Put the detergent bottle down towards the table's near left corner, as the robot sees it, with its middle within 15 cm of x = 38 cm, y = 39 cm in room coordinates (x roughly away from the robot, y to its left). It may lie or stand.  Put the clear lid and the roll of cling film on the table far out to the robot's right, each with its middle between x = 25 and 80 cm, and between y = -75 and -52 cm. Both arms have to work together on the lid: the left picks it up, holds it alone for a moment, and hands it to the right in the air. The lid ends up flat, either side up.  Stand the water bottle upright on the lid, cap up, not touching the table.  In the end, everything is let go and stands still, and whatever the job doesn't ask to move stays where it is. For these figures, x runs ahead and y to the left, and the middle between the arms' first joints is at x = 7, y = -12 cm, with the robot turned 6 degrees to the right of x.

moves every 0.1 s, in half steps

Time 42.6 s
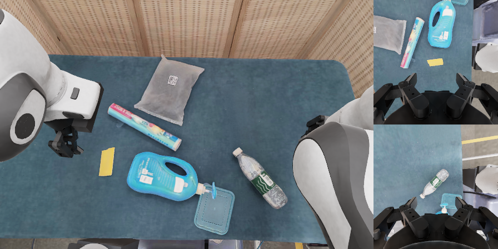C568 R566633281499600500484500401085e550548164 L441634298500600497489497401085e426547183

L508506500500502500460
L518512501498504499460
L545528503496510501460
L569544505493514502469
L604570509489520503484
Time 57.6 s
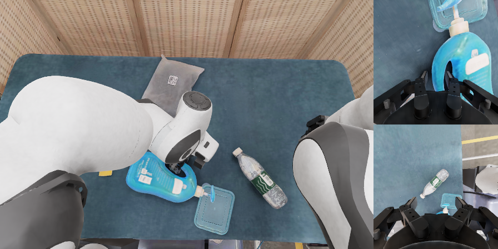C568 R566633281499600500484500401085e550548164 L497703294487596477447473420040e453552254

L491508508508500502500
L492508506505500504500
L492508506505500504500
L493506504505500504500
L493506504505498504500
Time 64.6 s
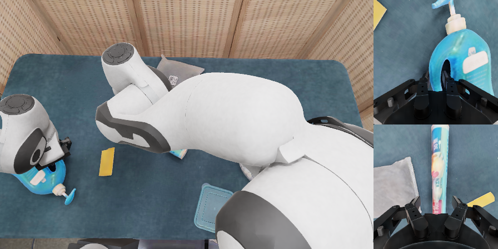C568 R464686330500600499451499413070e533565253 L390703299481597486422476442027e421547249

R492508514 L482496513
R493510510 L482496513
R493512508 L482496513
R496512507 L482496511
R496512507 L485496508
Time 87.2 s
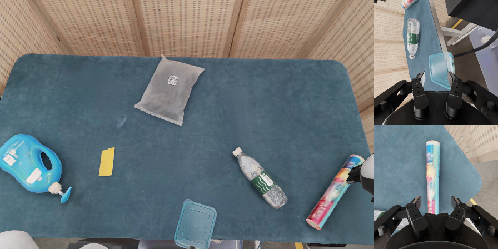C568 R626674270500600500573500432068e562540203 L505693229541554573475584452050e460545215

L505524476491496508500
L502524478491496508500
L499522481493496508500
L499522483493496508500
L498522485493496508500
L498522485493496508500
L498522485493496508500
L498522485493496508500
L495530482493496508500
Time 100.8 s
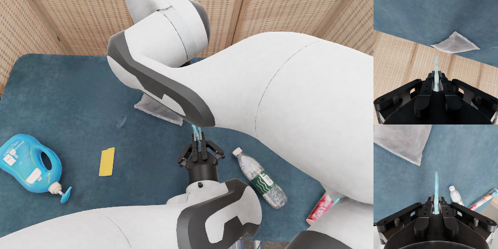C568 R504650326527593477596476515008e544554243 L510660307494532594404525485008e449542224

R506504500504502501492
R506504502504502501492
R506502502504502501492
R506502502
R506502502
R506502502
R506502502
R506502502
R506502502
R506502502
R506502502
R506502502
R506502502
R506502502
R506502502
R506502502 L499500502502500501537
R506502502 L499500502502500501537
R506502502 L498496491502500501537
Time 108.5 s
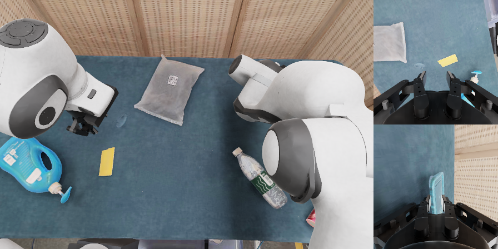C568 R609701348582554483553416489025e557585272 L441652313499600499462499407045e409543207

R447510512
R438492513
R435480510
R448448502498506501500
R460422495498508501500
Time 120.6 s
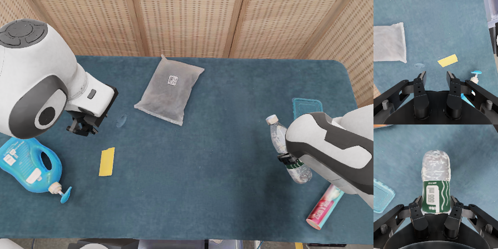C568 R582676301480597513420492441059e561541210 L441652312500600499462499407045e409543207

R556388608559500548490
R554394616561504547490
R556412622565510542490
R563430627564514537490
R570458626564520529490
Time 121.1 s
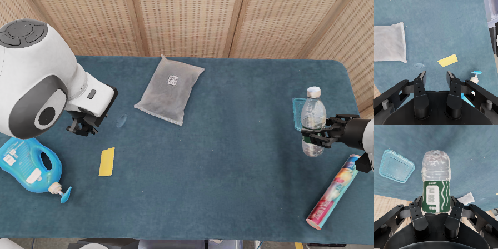C568 R594662316460579547417492444059e565541210 L441652312500600499462499407045e409543207

R575478628562524524490
R579494625561530520490
R583502624561534518490
R581504617559536513490
R578500612557534512490
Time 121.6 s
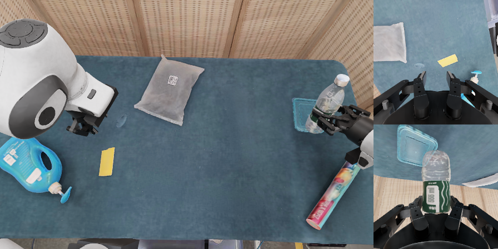C568 R610665333468549581406497465059e569548230 L441652312500600499462499407045e409543207

R567492600552530509490
R554484593548524508490
R540490578538516505490
R527498566530512503490
R516502553525506501490
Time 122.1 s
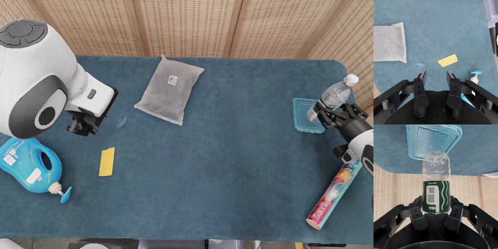C568 R618672342479533592402497479059e573556244 L441652312500600499462499407045e409543207

R508502544521502498490
R505492539520500497490
R506482537518500497490
R506468537517500499490
R505458539517500499490
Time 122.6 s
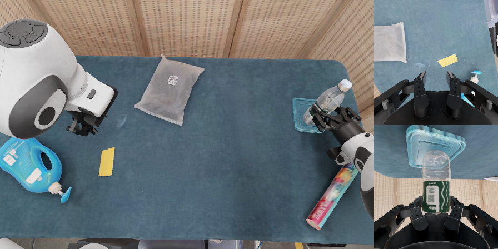C568 R619679342480533592402497479059e575561249 L441652312500600499462499407045e409543207

R503452538519500499490
R504450537519500499490
R502452536519500499490
R503452534517500499490
R503454534517500499490
R503454534517500499490
R503454534517500499490
R503454534517500499490
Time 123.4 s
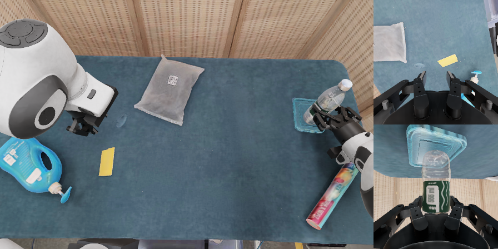C568 R619678343479532592402497479059e575561249 L441652312500600499462499407045e409543207

R503454534517500499490
R502458530515500498490
R500470521511500499490
R500484508506500500490
R498492501
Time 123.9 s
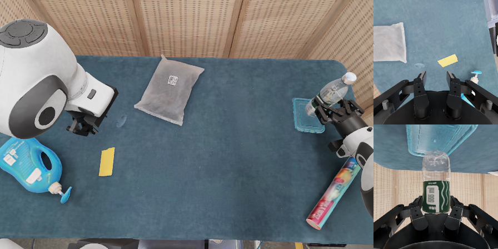C568 R619674347479526594402499479059e575561249 L441652312500600499462499407045e409543207

R499494498
R499494498
R498494499
R496494499
R496494499
R498502499
R498508499
R499518498
R501530498
R500532500
R500532500
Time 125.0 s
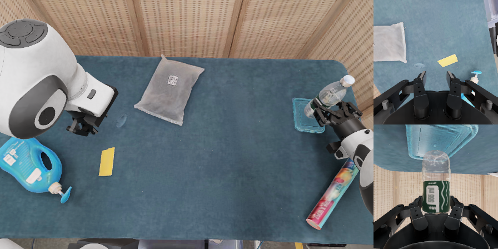C568 R619677346480526594402499479059e576562251 L441652312500600499462499407045e409543207

R499528502
R501524504
R501520504
R501518504
R499520502
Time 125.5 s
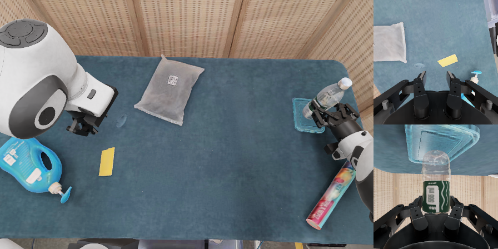C568 R620679347480525595402499479059e577565253 L441652312500600499462499407045e409543207

R499520502
R498520501
R498520501
R498520501
R498520501
R498520499498500499526
R498518499498500499526
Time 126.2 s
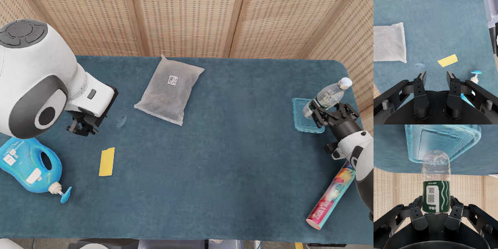C568 R620679347480524595402499479063e577565253 L441652312500600499462499407045e409543207

R498518499496500499526
R499516498496500499519
R499514489496500499507
R501510484
R503502468
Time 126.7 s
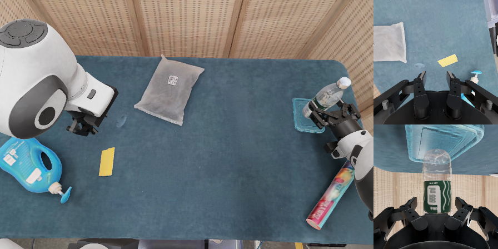C568 R620679348480524595402500479085e577565253 L441652312500600499462499407045e409543207

R506494452
R508480429
R507466410
R502454401
R496446397
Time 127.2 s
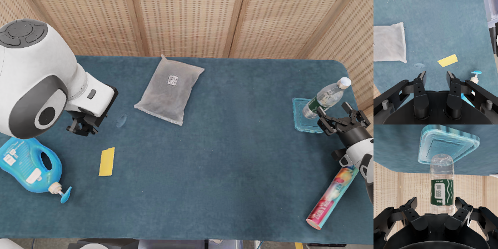C568 R625677340482524595402500481085e579563250 L441652312500600499462499407045e409543207

R490446405
R483454414
R478466431496496501500
R474476445496494501500
R473486457496494501500
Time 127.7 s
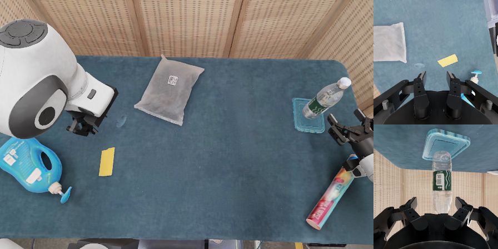C568 R627670331482524596402501482085e579557242 L441652312500600499462499407045e409543207

R473494465496494501500
R473498469496494501500
R475498470496494501500
R475498472496494501500
R475498472496494501500
R475498470496494501500
R477498471494494500500
R477498471494494500500
R477498471494496500500
R477498471493496502500
R477498471493496502500
R477498471496496501500
R477498471496496501500
R477498471496496501500
R479498473496496501500
R479496473495496503500
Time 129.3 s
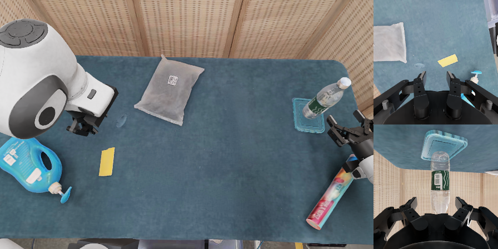C568 R626670330482524595402501481085e579556241 L441652312500600499462499407045e409543207

R480496475496496501500
R483494479496496501500
R485494479
R485494479
R485496479
R485496479
R487496482
R487496482
R487496482
R487496482
R487496482
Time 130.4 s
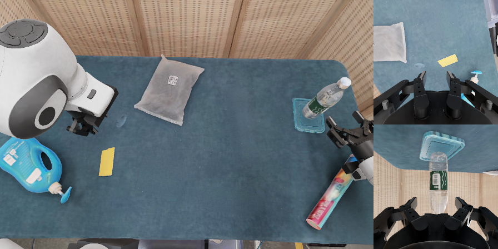C568 R625670328481524595402500480085e578555240 L441652312500600499462499407045e409543207

R489496482
R491496487
R495498494
hold
hold
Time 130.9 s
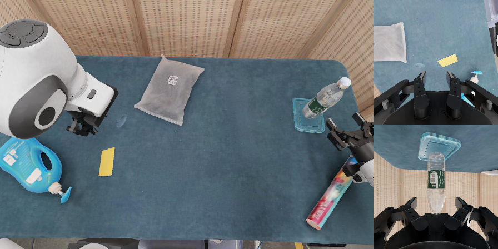C568 R624669327480524595402500479085e578554239 L441652312500600499462499407045e409543207

R498506499
R498506499
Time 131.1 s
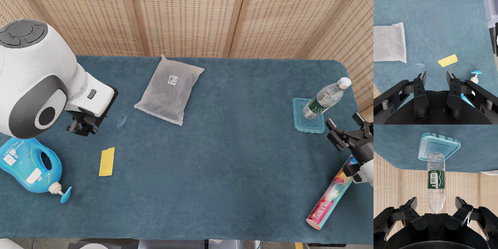C568 R624669327480525595402500479085e578554239 L441652312500600499462499407045e409543207

done
